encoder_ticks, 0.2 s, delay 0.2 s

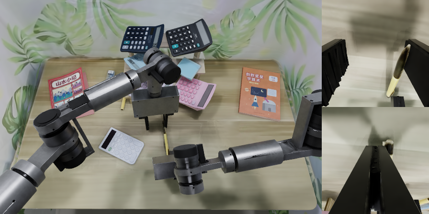R joints -12 99 16 -74 31 89 -87, 325 31 24, 46 7 -88, -12 99 1, 0. L joints 2 95 -32 -35 -72 91 -64, 437 85 39, -20 -1 -98, 13 -99 -1, 55. Camera 118 81 779, 46 -2 -89, -2 -100 1
1908,3179,2227,1207,2401,3063,1060,0,2066,3128,1687,1654,1227,3089,1323,55

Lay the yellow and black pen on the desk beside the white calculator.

1909,3176,2229,1213,2404,3058,1057,0,2063,3128,1687,1652,1227,3093,1323,55
